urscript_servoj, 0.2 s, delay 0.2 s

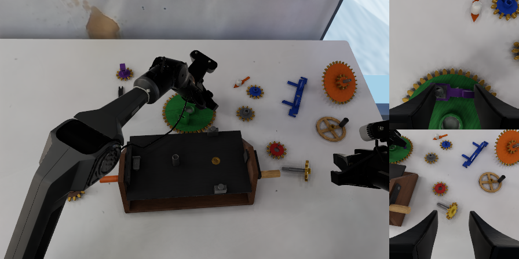R joints -25 52 -35 35 50 -56, 236 -313 197, 65 14 -75, 20 -98 0, 39. L joints -30 143 -123 -11 44 19, 509 -35 36, 36 -34 -87, -69 -72 0, 48. Camera 2 4 683, 52 -3 -85, -2 -100 2
servoj([-0.4440, 0.9089, -0.6129, 0.6174, 0.8770, -0.9831]) # right
rq_move(156) # right
servoj([-0.5319, 2.4984, -2.1437, -0.1854, 0.7739, 0.3257]) # left
rq_move(132) # left

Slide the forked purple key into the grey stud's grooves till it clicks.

rq_move(152) # right
servoj([-0.5266, 2.5012, -2.1465, -0.1866, 0.7771, 0.3277]) # left
rq_move(135) # left
